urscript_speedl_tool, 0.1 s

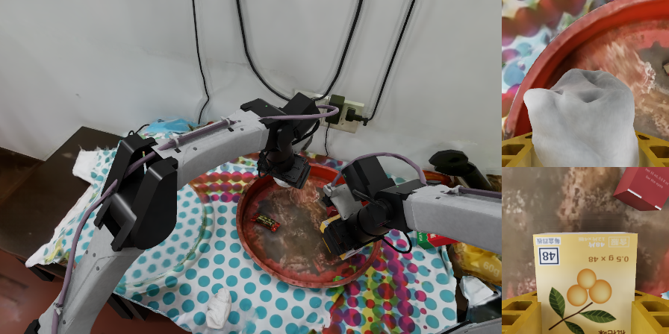R 201 630 356, -14 95 29, 89 -1 45, 45. L 82 587 496, 20 93 31, 85 -1 -52, 51. Camera 674, 0 75 66, 100 0 0

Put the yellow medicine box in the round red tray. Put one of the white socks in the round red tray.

speedl(in_tool([-0.013, 0.002, 0.028, 0.00, 0.00, 0.00]), a=5) # right
rq_move(142) # right
speedl(in_tool([-0.020, -0.001, 0.043, 0.00, -0.07, -0.01]), a=5) # left
rq_move(126) # left
